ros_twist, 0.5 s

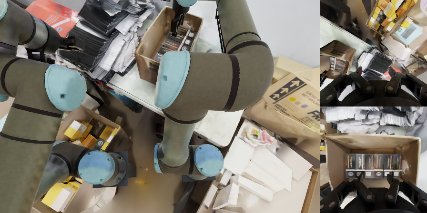R 616 -149 252, 1 0 -100, 88 -47 0, 80. L 371 271 410, 48 0 -88, 2 100 1, 87. Camera -45 -8 871, 38 -4 -92, -6 -100 2

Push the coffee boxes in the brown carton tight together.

right_twist: {linear: {x: 0.000, y: 0.000, z: 0.009}, angular: {x: 0.00, y: 0.01, z: 0.00}}
right_gripper: {position: 0.088}
left_twist: {linear: {x: 0.000, y: 0.000, z: 0.000}, angular: {x: 0.00, y: 0.00, z: 0.00}}
left_gripper: {position: 0.087}
